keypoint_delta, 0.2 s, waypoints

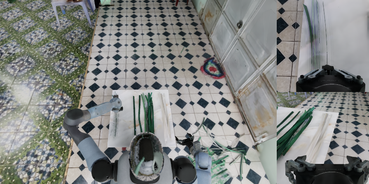R 359 1259 403, -24 60 76, 96 2 28, 103. L -175 1349 657, -1 97 26, 100 0 5, 2. Camera 1385, 1 84 54, 100 -1 0

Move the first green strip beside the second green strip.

L535497497498499500507499501
